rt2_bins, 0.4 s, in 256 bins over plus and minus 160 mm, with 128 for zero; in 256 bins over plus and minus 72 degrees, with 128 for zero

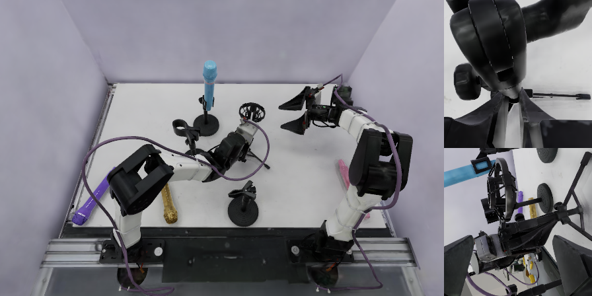R 422 -207 190, 38 88 -28, -15 -24 -96, 91. L 363 -74 89, 76 -50 -42, -55 -83 -1, 14. Camera -112 11 858, 52 0 -86, 0 -100 0

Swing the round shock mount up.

0 147 153 123 128 126 129 70 128 128 128 128 128 128 255
